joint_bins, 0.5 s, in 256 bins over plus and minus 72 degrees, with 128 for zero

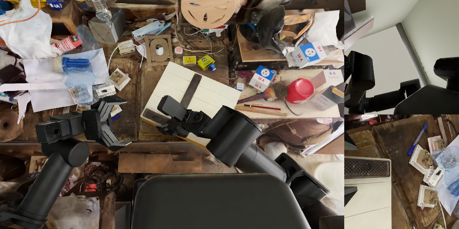R joints -14 -18 46 -129 -7 79 22, 342 65 69, 29 60 -75, 90 -43 0, 53. L joints 11 39 -14 -107 50 -39 -76, 275 143 289, -11 -91 40, -90 -8 -42, 96. Camera 151 37 792, 28 0 -96, 0 -100 0

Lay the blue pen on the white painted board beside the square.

137 106 108 107 113 120 135 128 128 128 128 128 128 128 128 228
